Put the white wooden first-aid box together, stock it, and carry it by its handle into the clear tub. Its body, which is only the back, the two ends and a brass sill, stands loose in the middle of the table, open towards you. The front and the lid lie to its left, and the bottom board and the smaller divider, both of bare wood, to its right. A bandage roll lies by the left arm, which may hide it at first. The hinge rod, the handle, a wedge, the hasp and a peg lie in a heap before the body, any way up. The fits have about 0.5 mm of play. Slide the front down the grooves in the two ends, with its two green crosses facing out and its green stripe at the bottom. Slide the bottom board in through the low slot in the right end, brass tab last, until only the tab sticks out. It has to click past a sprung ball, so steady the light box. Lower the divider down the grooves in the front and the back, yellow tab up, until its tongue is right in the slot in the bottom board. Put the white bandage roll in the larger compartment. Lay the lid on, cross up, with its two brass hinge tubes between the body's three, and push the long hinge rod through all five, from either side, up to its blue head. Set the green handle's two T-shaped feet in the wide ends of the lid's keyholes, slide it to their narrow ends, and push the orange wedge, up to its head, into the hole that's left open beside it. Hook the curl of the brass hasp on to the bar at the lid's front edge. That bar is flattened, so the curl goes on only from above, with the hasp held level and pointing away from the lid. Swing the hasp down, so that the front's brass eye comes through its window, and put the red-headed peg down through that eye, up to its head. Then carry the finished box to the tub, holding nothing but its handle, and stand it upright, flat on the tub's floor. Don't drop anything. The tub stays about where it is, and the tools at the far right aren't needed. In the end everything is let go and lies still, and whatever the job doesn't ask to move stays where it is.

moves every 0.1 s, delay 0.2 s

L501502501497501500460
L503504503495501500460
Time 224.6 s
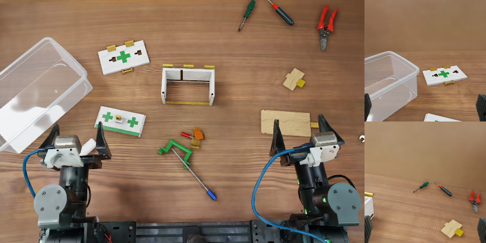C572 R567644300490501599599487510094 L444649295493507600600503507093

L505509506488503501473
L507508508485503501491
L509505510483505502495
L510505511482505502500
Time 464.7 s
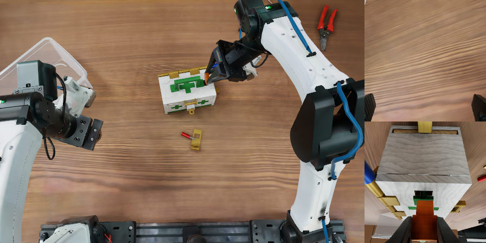C572 R521671335444582490521502402021 L442661295504598517596501471086

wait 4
R500501500
R500502499
R500503499
R501504498
R501505498499500499500
R501507498
R501508498498500499500
R501509498
R502511498
R502512499497500499500
R501513499496500499500
R501515499496500499500
R501516500496500499500
R501516500496500499500
R501517500496500499500
R501516500497500499500
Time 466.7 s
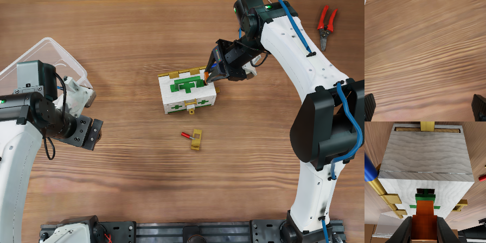C572 R520670335443582490521503402021 L442661295504598517596501471086

R501515499497500499500
R501515499496500499500
R501515499496500499500
R501513499497500499500
R501507499
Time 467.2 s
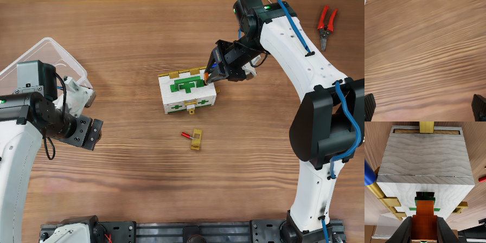C572 R520672335444582488521501402021 L442661295504598517596501471086

R502504499
R502504499
R502504499
R502504499
R501504499
R501504499
R501504499
R501504498
R501503498
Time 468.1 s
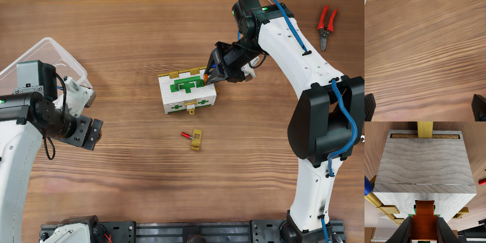C572 R520673335444582488521500402021 L442661295504598517596501471086

R501499498
R501498499
R501498499
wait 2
R501498500
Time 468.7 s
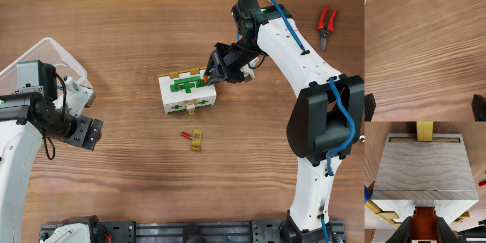C572 R520675335444582487521499402021 L442661295504598517596501471086

R500498500
R500497500
R500497500
R500497500
R500498500
R500499500
R500501500
R500502500501501499500
R500502500
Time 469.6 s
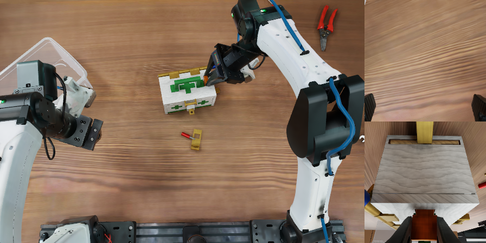C572 R520676335444582487521499402021 L442661295504598517596501471086

R501501500501501498500
R500502499
R500503499501502498500
R501503499501502498500
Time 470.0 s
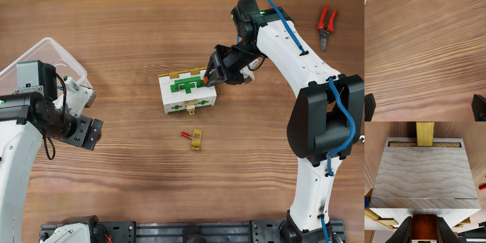C572 R520676335444582488521500402021 L442661295504598517596501471086

R501504499500502497500
R501504499500501497500
R501504499500501497500
R501504500500501497500
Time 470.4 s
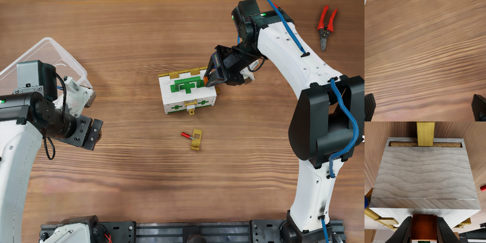C572 R520676335444582489520501402021 L442661295504598517596501471086

R501504499499501497500
R501504499
R501503500
R501503500
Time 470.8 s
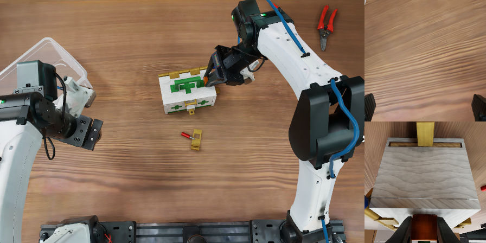C572 R520676335444582490520501402021 L442661295504598517596501471086

R501503500
R501503501
R500503501
R500503501
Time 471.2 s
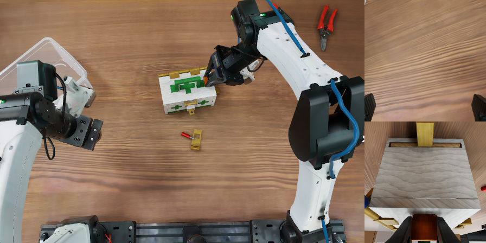C572 R520676335445583490519501402021 L442661295504598517596501471086

R501503501
R501503501
R501502501 L508502499502500499494
L517504499504500499494
R501501501500500498500 L529509497507499498488
R501500500 L537513493508497497488
L535514492507495497488
L534515491507493497488
